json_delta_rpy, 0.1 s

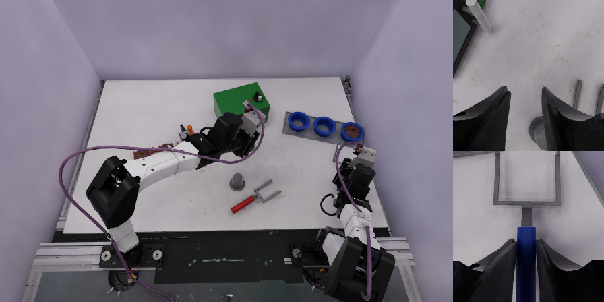R 259 -419 62, 79 -35 -50, -41 -91 -2, 20. L 328 -77 161, 55 -64 -53, -75 -66 1, 36. Camera -168 3 941, 51 0 -86, -1 -100 0

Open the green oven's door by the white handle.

{"right": {"grip": 0.00}, "left": {"position": {"x": 13.3, "y": -1.0, "z": 2.4}, "rotation": {"roll": 0.9, "pitch": 0.6, "yaw": 1.0}}}
